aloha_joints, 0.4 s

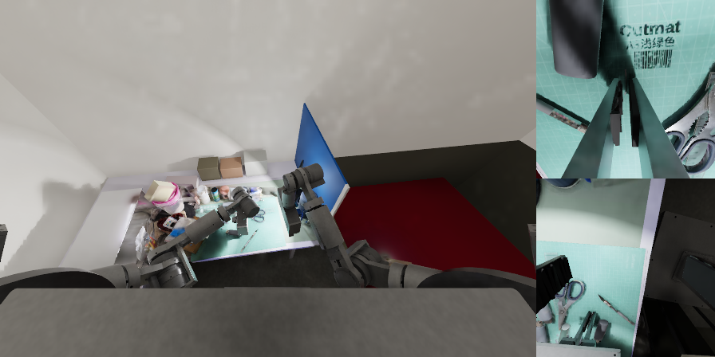R joints 127 -111 -93 -72 -27 115 100, 425 -90 153, 2 -7 -100, -98 -22 0, 96. L joints 55 105 -56 -52 -4 95 -148, 476 115 15, 0 0 -100, 100 9 0, 6. Torso joints 153. Base. Camera 62 -1 898, 64 0 -77, 0 -100 0
[0.965, 1.831, -0.970, -0.907, -0.069, 1.652, -2.590, 0.06, 2.216, -1.933, -1.629, -1.255, -0.470, 2.003, 1.745, 1.00, 0.153, 0.000, 0.000, 0.000]

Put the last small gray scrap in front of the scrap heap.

[0.965, 1.830, -0.970, -0.902, -0.069, 1.648, -2.590, 0.03, 2.216, -1.933, -1.629, -1.255, -0.470, 2.003, 1.745, 1.00, 0.153, 0.000, 0.000, 0.000]
